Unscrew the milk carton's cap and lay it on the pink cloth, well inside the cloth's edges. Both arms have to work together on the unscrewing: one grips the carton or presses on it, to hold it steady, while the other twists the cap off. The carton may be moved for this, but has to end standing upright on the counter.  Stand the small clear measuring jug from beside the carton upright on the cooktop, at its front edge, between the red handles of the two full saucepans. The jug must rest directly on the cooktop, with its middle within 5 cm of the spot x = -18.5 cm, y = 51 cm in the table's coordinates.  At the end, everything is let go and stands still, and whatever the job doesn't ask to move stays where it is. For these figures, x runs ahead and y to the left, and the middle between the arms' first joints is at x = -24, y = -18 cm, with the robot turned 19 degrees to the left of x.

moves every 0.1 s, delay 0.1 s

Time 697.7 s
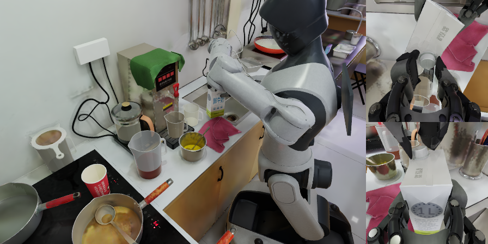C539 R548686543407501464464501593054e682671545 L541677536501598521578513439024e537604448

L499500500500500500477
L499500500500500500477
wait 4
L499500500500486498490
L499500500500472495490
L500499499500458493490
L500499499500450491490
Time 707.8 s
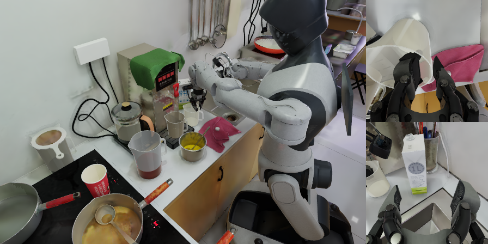C539 R527686587402515484483500599089e662664568 L520709531497600504589501545016e546632459

L500495500500500500490
L501490500
L501476498
L503465495
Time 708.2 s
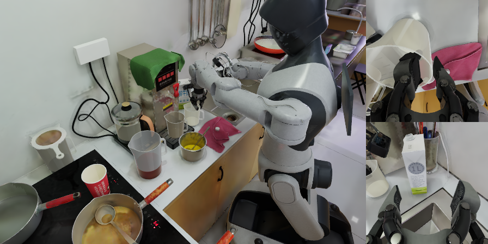C539 R527686587402515484483500599089e662664568 L521707531498600503589501545016e544631457

L509454486
L514448479501500501490
L518446469501500501490
L520447463501499501490e475454459
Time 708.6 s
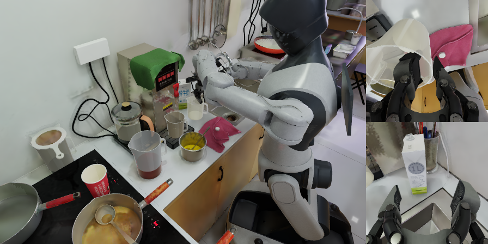C539 R527686587402515484483500599089e662664568 L527687522498600503588501547016e532617445

L520448459500499501490e482452458
L516449457500499502490
L509456451501498501490
L502462447501498501490
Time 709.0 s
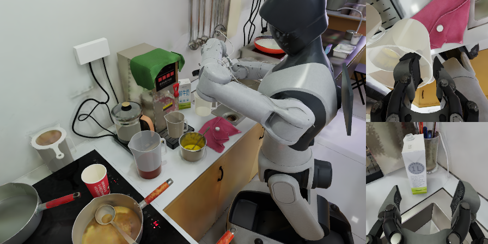C539 R527686587402515484483500599089e662664568 L535668504498600503587500549016e525602427

L490471439501497501490e493471438
L483476435501496501490e497475432
L476479432500495502490
L478480431500496502490
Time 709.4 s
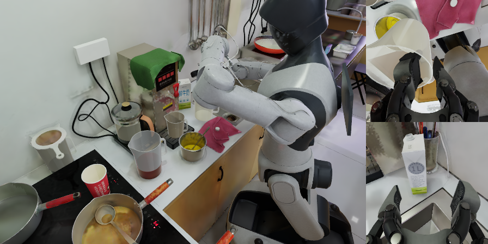C539 R527686587402515484483500599089e662664568 L531658479498600503584501554016e524593401

L479481431501496501490
L478481431501495501490
L477485431500494501490e535483434
L477489430500493501490e541486439
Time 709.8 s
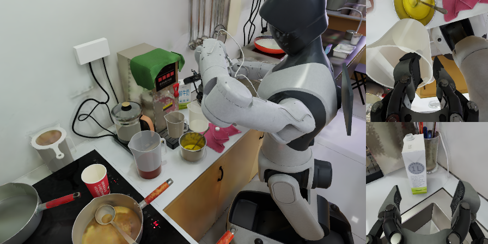C539 R527686587402515484483500599089e662664568 L524653454498600503582500557016e530589377

L476494430501492501490
L476496430501492501490
L478498429500493501490e548495458
L478497429500492501490
